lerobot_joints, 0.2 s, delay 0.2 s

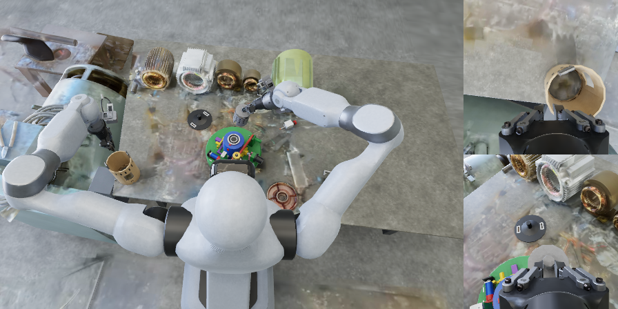R joints 62 57 -106 92 120 -28 -9, 599 -50 266, 38 47 -80, 69 -72 -9, 18. L joints -79 -20 129 -83 -22 14 69, 424 530 182, 0 0 -100, -97 -24 0, 16. Camera -170 2 1291, 46 0 -89, 2 -100 1
{"right_j1.pos": 61.7, "right_j2.pos": 57.0, "right_j3.pos": -106.5, "right_j4.pos": 92.2, "right_j5.pos": 119.8, "right_j6.pos": -27.9, "right_j7.pos": -8.7, "right_grip.pos": 20, "left_j1.pos": -78.9, "left_j2.pos": -19.7, "left_j3.pos": 129.3, "left_j4.pos": -83.4, "left_j5.pos": -22.4, "left_j6.pos": 14.0, "left_j7.pos": 68.9, "left_grip.pos": 18}

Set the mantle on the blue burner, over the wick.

{"right_j1.pos": 70.1, "right_j2.pos": 67.1, "right_j3.pos": -114.2, "right_j4.pos": 101.0, "right_j5.pos": 114.7, "right_j6.pos": -24.0, "right_j7.pos": -15.6, "right_grip.pos": 0, "left_j1.pos": -78.9, "left_j2.pos": -19.7, "left_j3.pos": 129.3, "left_j4.pos": -83.4, "left_j5.pos": -22.4, "left_j6.pos": 14.0, "left_j7.pos": 68.9, "left_grip.pos": 18}
